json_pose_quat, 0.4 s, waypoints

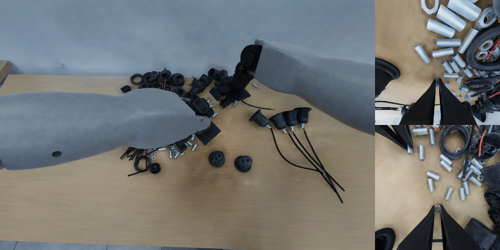R 600 14 15, -21 27 -94, 79 61 0, 12. L 480 82 14, 17 -19 -97, 73 68 0, 7. Base. Head 0 62. Camera 247 121 573, 42 4 -91, 8 -100 -1
{"right": {"position": [0.600, 0.014, 0.015], "rotation": [0.154, -0.434, -0.884, -0.076], "gripper": 0.012}, "left": {"position": [0.480, 0.082, 0.014], "rotation": [0.118, 0.394, 0.910, -0.052], "gripper": 0.007}, "base": [0.000, 0.000, 0.000], "head": [0.000, 1.089]}

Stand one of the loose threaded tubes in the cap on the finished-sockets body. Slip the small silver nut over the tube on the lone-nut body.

{"right": {"position": [0.595, 0.015, 0.066], "rotation": [0.155, -0.430, -0.887, -0.074], "gripper": 0.002}, "left": {"position": [0.476, 0.077, 0.077], "rotation": [0.077, 0.340, 0.934, -0.076], "gripper": 0.000}, "head": [0.000, 1.090]}
